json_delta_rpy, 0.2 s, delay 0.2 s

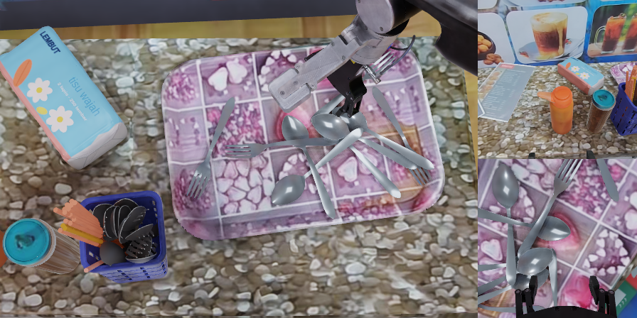R 461 -196 68, 1 20 -98, 96 26 6, 69. L 259 442 258, 76 -28 -58, -36 -93 -2, 69. Camera 178 53 959, 25 -9 -97, -35 -94 0

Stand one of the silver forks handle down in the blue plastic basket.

{"right": {"position": {"x": 3.1, "y": -20.2, "z": 0.1}, "rotation": {"roll": -3.8, "pitch": -0.1, "yaw": 0.8}}}
